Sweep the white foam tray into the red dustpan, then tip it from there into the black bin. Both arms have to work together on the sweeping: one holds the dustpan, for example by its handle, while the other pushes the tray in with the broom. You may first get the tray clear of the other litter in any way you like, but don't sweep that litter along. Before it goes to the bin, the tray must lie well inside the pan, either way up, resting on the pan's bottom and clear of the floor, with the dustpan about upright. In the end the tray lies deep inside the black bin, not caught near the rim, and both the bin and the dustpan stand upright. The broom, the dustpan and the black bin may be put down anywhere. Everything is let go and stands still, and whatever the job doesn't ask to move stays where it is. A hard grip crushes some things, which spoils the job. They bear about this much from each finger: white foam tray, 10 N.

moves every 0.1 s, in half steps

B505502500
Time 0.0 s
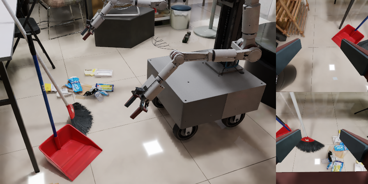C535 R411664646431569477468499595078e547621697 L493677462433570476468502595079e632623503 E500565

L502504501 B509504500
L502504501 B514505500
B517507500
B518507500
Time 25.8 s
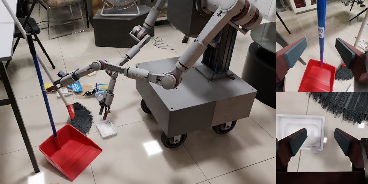C535 R442789589470592476451507587059e518671666 L389684527417552523527500596062e540646481 E500565

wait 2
R497498501e499500504
R488494504498498499500e494500506
R475486510497496497500e487498506
R463478515497496497500e480494508
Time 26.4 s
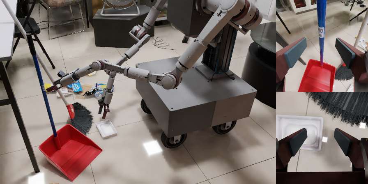C535 R440787590472592474448509585059e517671667 L389684527417552523527500596062e540646481 E500565

R449468514496496499500e473492510
R440460515494492498500e468490512
R431448514491490497500e466488513
R425436514487490500500e464486517
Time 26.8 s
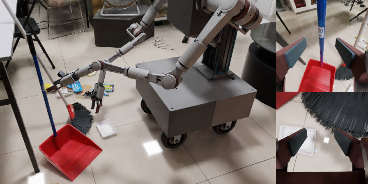C535 R427777593476591467443514581059e510668669 L389684527417552523527500596062e540646481 E500565

R416424511484488503500e461484520
R411414511482486504500e459482520
R408402508478486507500e459480520
R406392507476486513500e461480520
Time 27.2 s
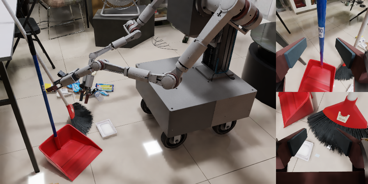C535 R408757594477584451433523570059e501664674 L389684527417552523527500596062e540646481 E500565

R406380509475486517500e463480521
R411378511474486519500e464478519
R413374512476486521500e464478519
R419376514477488522500e466478518
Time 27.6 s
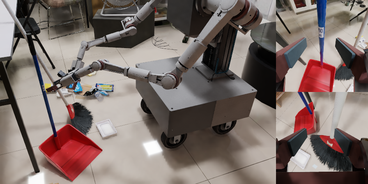C535 R392734596474571435423525558059e495660677 L389684527417552523527500596062e540646481 E500565

R428382517479490522500e471480515
R441396517482492521500e478484514
R452414517485494518500e483486513
R466438513489496513500e487490508
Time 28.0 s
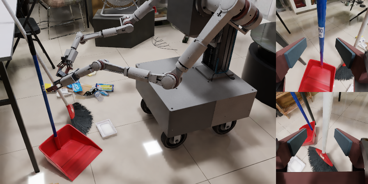C535 R378710599468556423415519549059e489656681 L389684527417552523527500596062e540646481 E500565

R482466509495498509500e494496504
R492488504e499500502
hold
hold
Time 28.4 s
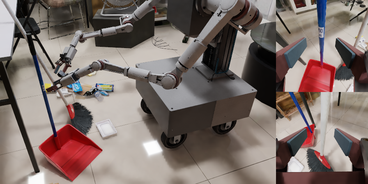C535 R377707600467553422414518548059e489656681 L389684527417552523527500596062e540646481 E500565

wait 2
R496506494 L492506504
R491512488 L483510505
R488514485 L479512505
R490514481499500497500 L476512507
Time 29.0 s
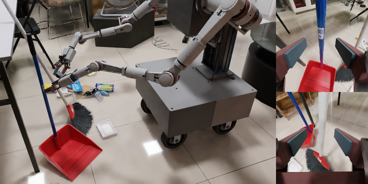C535 R375709599467554422414517548059e487655679 L386686528417551523527500596062e537644483 E500565

R491512482 L479512505
R491510484 L479510505e478476503
R491510484 L481510506e478476501
R493508489 L489506502
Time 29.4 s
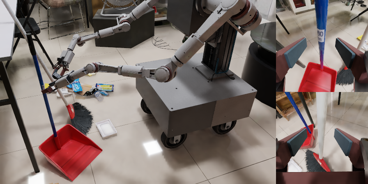C535 R373712595468554422414518548059e484652675 L381688529417551523527500596062e533639485 E500565

R494506492498500499494 L490506503500500500492
R495508490498500499494 L487508502500500500492
R495508490500500500495 L487508502500500500494
R495506490 L488506504
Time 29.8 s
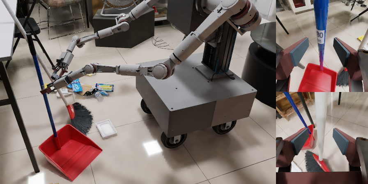C535 R372713594468553422414519548054e482651673 L379690529417551523527500596054e530637487 E500565

R495504490 L490506505
R496506492 L490506503e486482497
R496506492 L491504501e485482495
R496504492 L493504502
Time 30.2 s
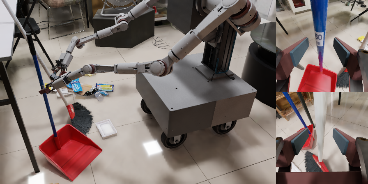C535 R371714592468553422414519548054e480649671 L377691530417551523527500596054e528633488 E500565

R498504493 L493504502
R498504495 L492504504
R498504495 L493504502
R498504495 L496504501
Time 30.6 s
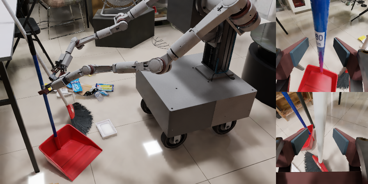C535 R370715591468553422414519548054e479648670 L376691530417551523527500596054e526631490 E500565

R498504495 L495504502
R498504495 L493504502
R498504493 L493504502
R498504493 L493504502
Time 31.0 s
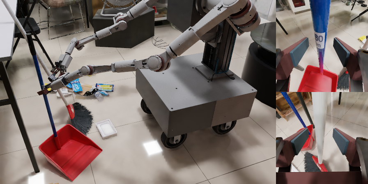C535 R370716590468553422414519548054e478647669 L374692531417551523527500596054e525629492 E500565

R496502492 L493504502
R498502493 L495504502
R499502496498500499460 L497502501500500500460
R500502500498500499460 L500500500500500500460
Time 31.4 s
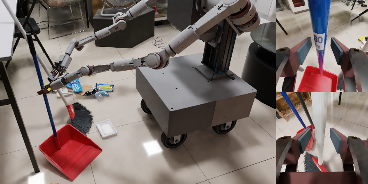C535 R369716589468553422414519548032e478646668 L373693531417551523527500596033e523628494 E500565

R500500500500500500460 L500500500500502500460
R500500500500500500478 L500502500500500500478
R500500500500500500480 L500500500500500500482
R500502500500500500480 L501502503500502500482
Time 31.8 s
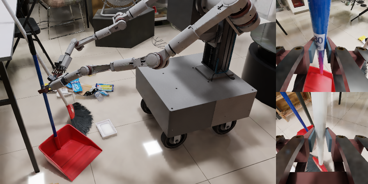C535 R369716589468553421415520548021e478646668 L373693532418551524528500596019e523627494 E500565

R500502500500500500480 L500500500500500500482
hold
hold
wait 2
L503500499
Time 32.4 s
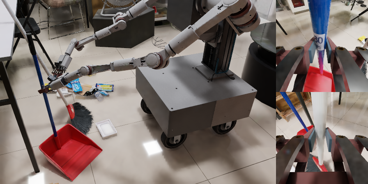C535 R369716589468553421415520548021e478646668 L373693532417551524528500596019e523627494 E500565

L506498496
L514494490500498500490
L522494486
L524496487500498500490
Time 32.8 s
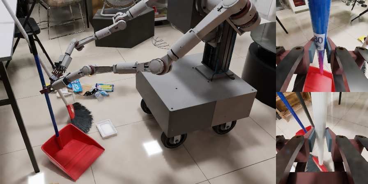C535 R369716589468553421415520548021e478646668 L377692529418552523526499597019e527633489 E500565

L516498491
L517498489500496500490
L522496486
L526498488500496500490e523524472
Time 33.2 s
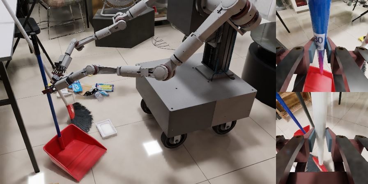C535 R369716589468553421415520548021e478646668 L380691528417552521524499597019e531638486 E500565

L525498483
L525498483497496501490
L525498483
L520502490503498499490
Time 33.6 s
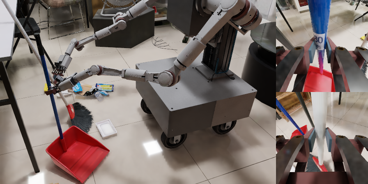C535 R369716589468553421415520548021e478646668 L385690524416552518522501598019e537643481 E500565

R500498500 L519500488503494499490
R502494501 L522498485497494501490
R503494499 L524502485500494500490
R503494499 L524504485500494500490
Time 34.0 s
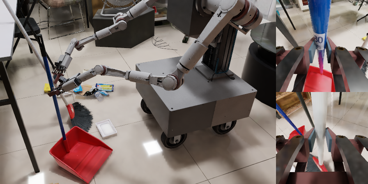C535 R370716589468553422414519548021e478647668 L390690521416552515517500599019e541647480 E500565

R502494501500502500490 L524500485500494500490
R502494501 L524500485500494500490
R504494499 L524500485500494500490
R502494501 L524502485500494500490e519514488
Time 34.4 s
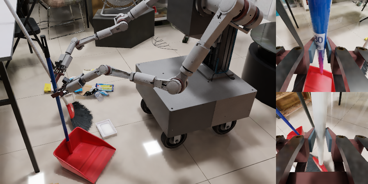C535 R370714589467553422414518548021e481649669 L395690518415552510511499599019e547652479 E500565

R506492500502504501490 L522500485500494500490e520514490
R510488501502506501490 L523500483500492500490
R515490501502504501490 L525502483500492500490
R513488500503504499490 L525502483500492500490
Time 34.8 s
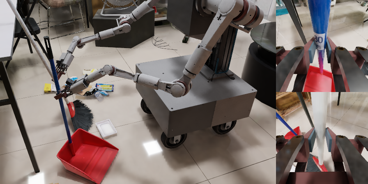C535 R373712589465555424415516550021e485653672 L400690514415552505506500600019e551655479 E500565

R513488500502504501490 L523500483500492500490
R511488500500506500490 L524502485500492500490
R513490500500506500490 L522500485500492500490
R511490500 L522502486500494500490
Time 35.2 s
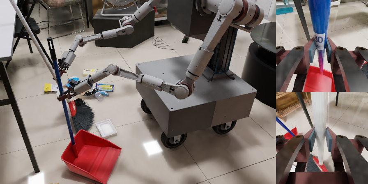C535 R375709588462555426417515553021e489657674 L404690511415552500500500600019e555658480 E500565

R517490500502504501490 L522500485499492502490
R521486501504508501490 L523502483500490500490
R523486500505508504490 L523500483500490500490
R525488500505508504490 L523498483500490500490
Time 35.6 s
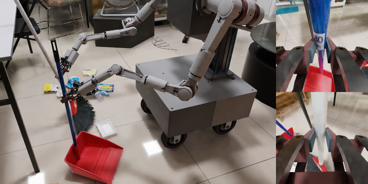C535 R379706589457556430419510558021e496661677 L410690507415552493492500600019e560662482 E500565

R525488500503508503490 L525500483500490500490
R525488500502508501490 L523500483500490500490
R523490500504508501490 L522502485500490500490
R523490500503508503490 L522500486500490500490
